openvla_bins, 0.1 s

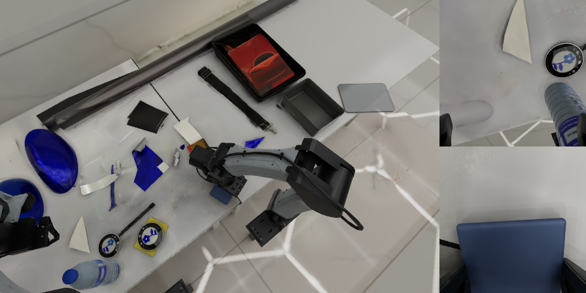R 27 127 818, 8 37 93, 84 48 -26, 69. L -447 229 574, 1 44 90, 97 -23 10, 91. Camera 810, 0 -43 -90

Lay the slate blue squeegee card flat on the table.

128 128 128 128 128 128 160 128 128 128 128 128 128 234
